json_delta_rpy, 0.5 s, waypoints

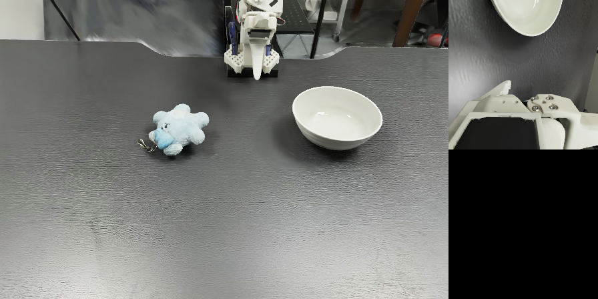R 141 -5 89, 64 -3 -76, 76 -3 64, 114. Camera 674 -71 416, -73 2 -68, 1 100 2

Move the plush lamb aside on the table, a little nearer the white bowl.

{"arm": {"position": {"x": 6.4, "y": -34.1, "z": -4.9}, "rotation": {"roll": -0.1, "pitch": 6.2, "yaw": -11.2}, "grip": 0.85}}
